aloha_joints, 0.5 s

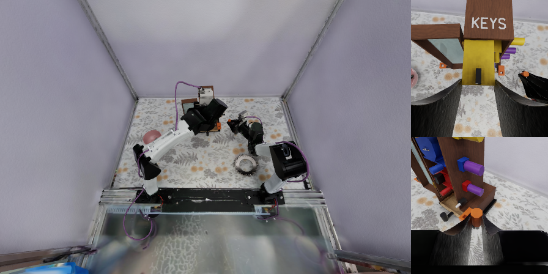R joints 15 95 34 60 -26 0, 406 -124 160, 76 65 0, 65 -76 -1, 17. L joints -53 105 115 -55 -49 -38, 354 21 308, 89 10 -45, 10 -99 0, 52. Camera -173 -1 957, 51 2 -86, 1 -100 -2
[-0.927, 1.838, 2.007, -0.960, -0.864, -0.662, 0.58, 0.258, 1.656, 0.593, 1.053, -0.446, 0.005, 0.19]

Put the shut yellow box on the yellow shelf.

[-0.962, 1.860, 2.008, -0.970, -0.885, -0.696, 0.13, 0.258, 1.657, 0.593, 1.053, -0.446, 0.005, 0.00]
